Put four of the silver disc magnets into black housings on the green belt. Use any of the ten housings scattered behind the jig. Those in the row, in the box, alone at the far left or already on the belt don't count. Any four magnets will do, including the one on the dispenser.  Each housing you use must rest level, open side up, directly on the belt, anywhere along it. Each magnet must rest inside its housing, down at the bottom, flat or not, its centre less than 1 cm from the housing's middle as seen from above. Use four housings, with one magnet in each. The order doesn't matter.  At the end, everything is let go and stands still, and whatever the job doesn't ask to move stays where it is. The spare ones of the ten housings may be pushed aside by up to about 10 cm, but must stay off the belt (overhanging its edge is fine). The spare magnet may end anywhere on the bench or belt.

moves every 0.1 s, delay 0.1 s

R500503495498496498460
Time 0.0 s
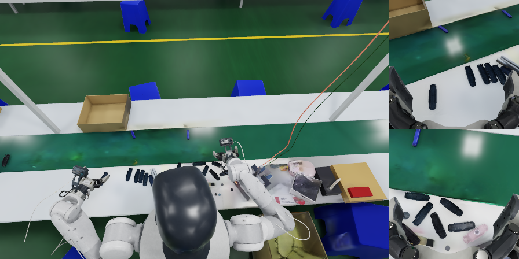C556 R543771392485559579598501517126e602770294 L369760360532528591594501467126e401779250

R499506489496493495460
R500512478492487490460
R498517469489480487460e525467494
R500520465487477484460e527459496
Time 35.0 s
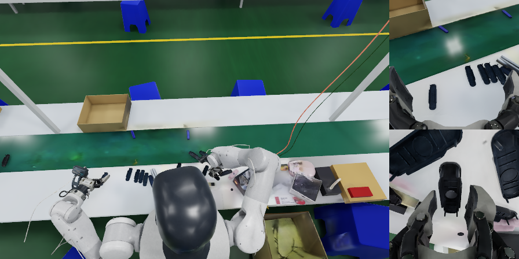C556 R533820372503600501577497563036e571697339 L369760360532528591594501467126e401779250

R500500500500500501487
R500500500500500501491
R500491499500500500491
R500482500500500500491
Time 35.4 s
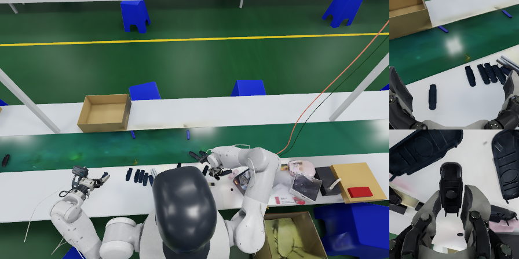C556 R533819372502600501577498564027e571696339 L369760360532528591594501467126e401779250

R501474516500497500490
R503470531500494501490
R505481553502492500490
R506494563502491500490
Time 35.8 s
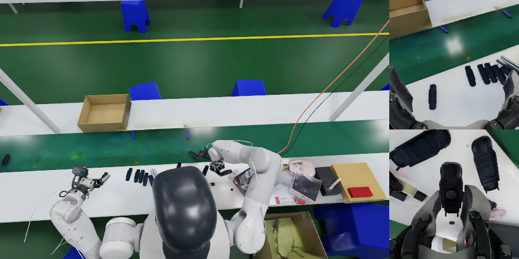C556 R534810380502600500573498569027e570694338 L369760360532528591594501467126e401779250

R506502560501492500490
R507503554500493500490
R505511542500494500490
R504519532501495500490
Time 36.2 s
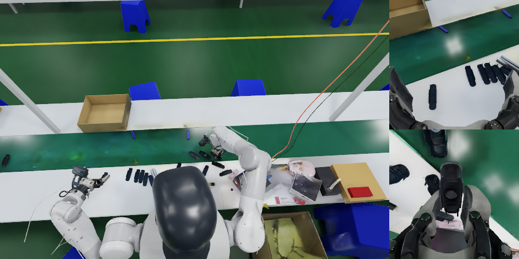C556 R537810403502600501563498577027e563704344 L369760360532528591594501467126e401779250

R502524515
R500524505
R499518500
R500512499
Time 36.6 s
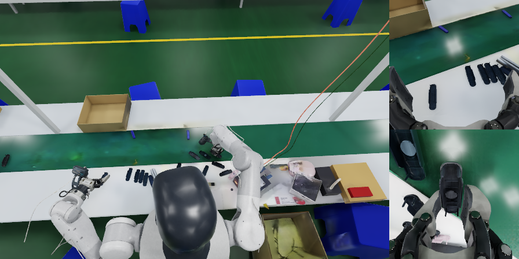C556 R538819409502600501561498579027e559713347 L369760360532528591594501467126e401779250

R501505500
hold
hold
hold
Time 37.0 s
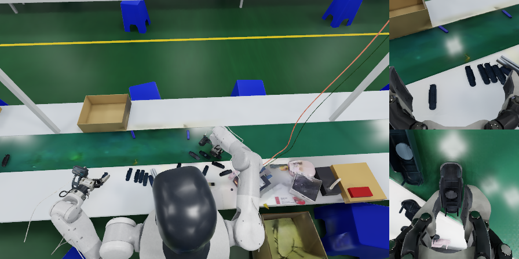C556 R538821409502600501561498579027e559715347 L369760360532528591594501467126e401779250

R500500500500500500514
R500499500500500500508
R500491500
R500483500
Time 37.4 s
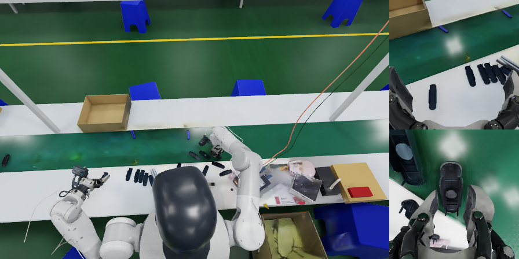C556 R538820409502600501561498580035e559714347 L369760360532528591594501467126e401779250

R501473489500492500500
R502467477500483501500
R504477460500475501500
R506491447500470500500
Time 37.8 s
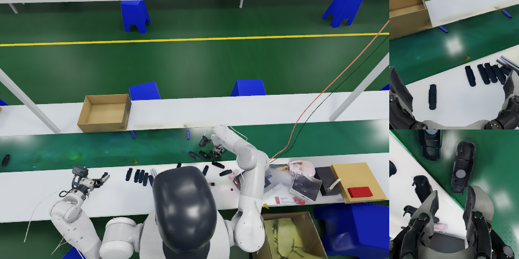C556 R538810403502600503546497589035e564704343 L369760360532528591594501467126e401779250

R505500437498468500500
R504499438498468500500
R505499439499468500500
R506499439499468501500
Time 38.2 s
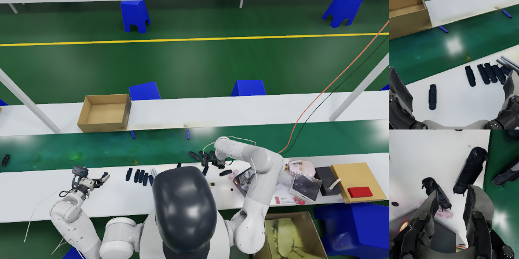C556 R541809381502600504499496600035e574692335 L369760360532528591594501467126e401779250

R512499440498469501500
R518500443499469500500
R526502451499478500500
R530504458498487501500
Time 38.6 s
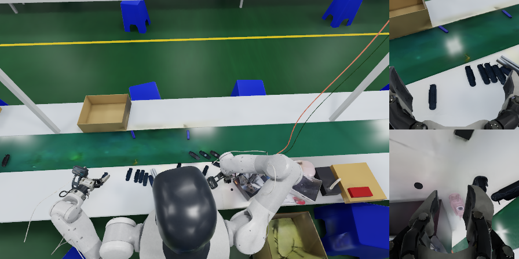C556 R547810359501600504455497589035e587688325 L369760360532528591594501467126e401779250

R525511472499495501500
R516518481
R508517490
R502514494
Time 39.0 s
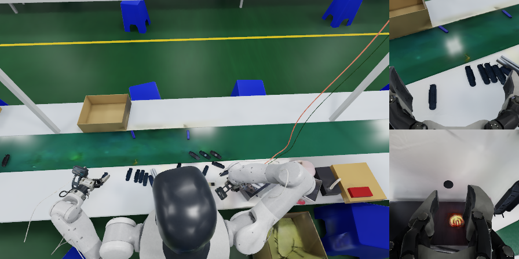C556 R557815349500600503448498585035e596691318 L369760360532528591594501467126e401779250

R499508498
R500503500
R499500501
hold
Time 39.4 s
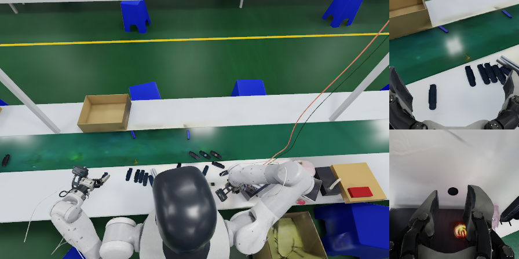C556 R557817349500600502448498585035e596693320 L369760360532528591594501467126e401779250

hold
R501502501500500500490
R502504502500500500490
R503505504500500500494
R503505503
R502504502
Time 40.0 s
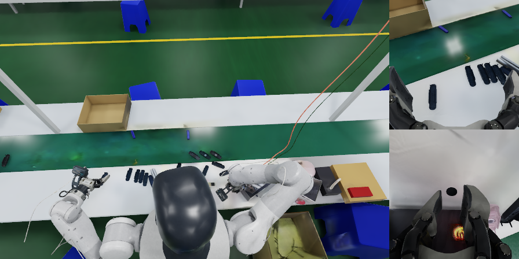C556 R558819350500600502448498585025e596693320 L369760360532528591594501467126e401779250

R500504500
R500503500
R500503500
R500503501
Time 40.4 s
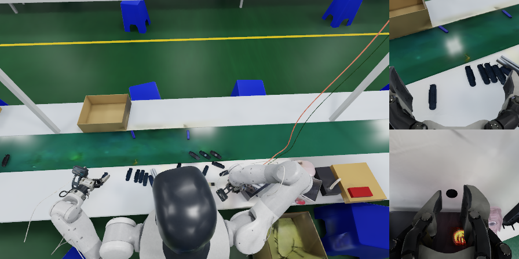C556 R558820350500600502448498585025e596694321 L369760360532528591594501467126e401779250

R500502501
R500500500
hold
hold
hold
R500501500
R500502500
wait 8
R500502500500500500484
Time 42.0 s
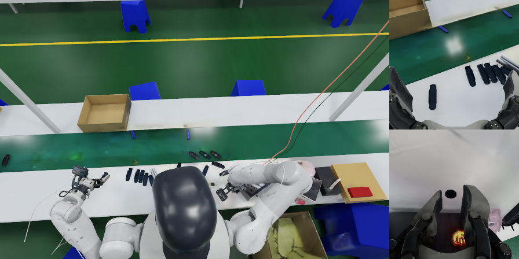C556 R558821350500600502448498585025e596695321 L369760360532528591594501467126e401779250

R500502500500500500484
R500500500500500500490
hold
hold
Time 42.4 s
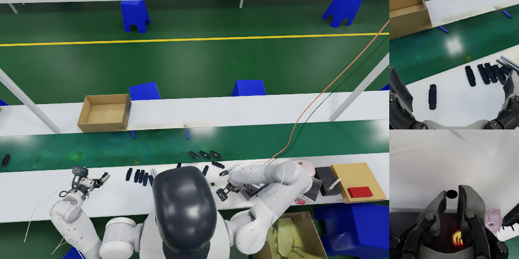C556 R558821350500600502448498585013e596694321 L369760360532528591594501467126e401779250

hold
R500492499500500500505
R500485500
R488477508500511500500
R478471515500522500500
R471481535502526500500
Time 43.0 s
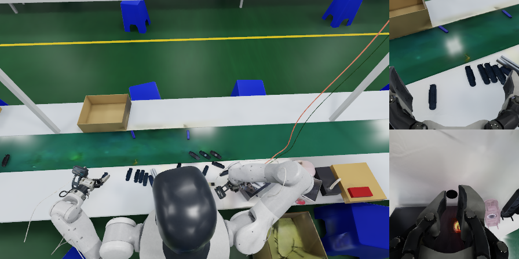C556 R554812351500600500464500593013e592691322 L369760360532528591594501467126e401779250

R470494548502529499500
R477501555501529499500
R483502558501529499500
R489502555501527499500
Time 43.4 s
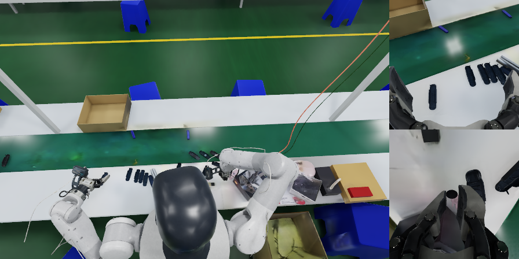C556 R544811371501600501509499600013e581691331 L369760360532528591594501467126e401779250

R491502550501524499500
R493503540501520499500
R494505532501516500500
R496508519500509500500
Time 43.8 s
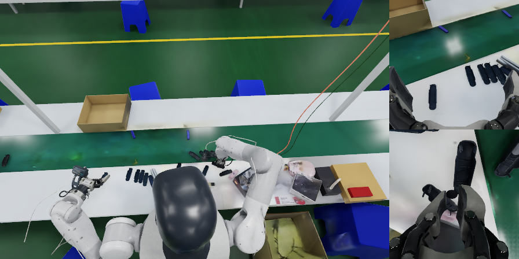C556 R542812386502600501536498593013e573696337 L369760360532528591594501467126e401779250

R499509510500504500500
R499506502
R499502500
hold
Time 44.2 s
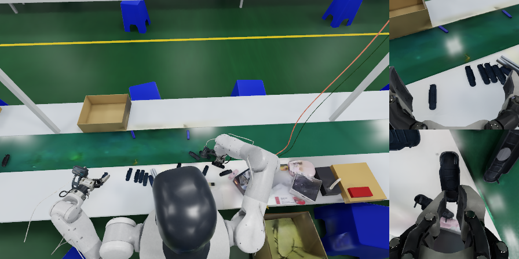C556 R541814390502600501542498591013e571699340 L369760360532528591594501467126e401779250

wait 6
R499503500500498500500
R498507500500496500500
R499507500
R500504500
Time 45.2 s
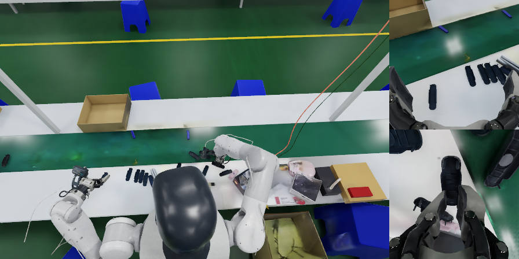C556 R540816390501600501539498592013e570700340 L369760360532528591594501467126e401779250

hold
hold
hold
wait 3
R500500500500500500528
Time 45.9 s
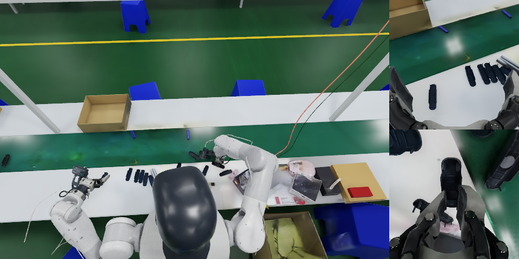C556 R540817390501600501539498592013e570701341 L369760360532528591594501467126e401779250

R500500500500500500528
R501504500500500500518
R501507500
R501508499
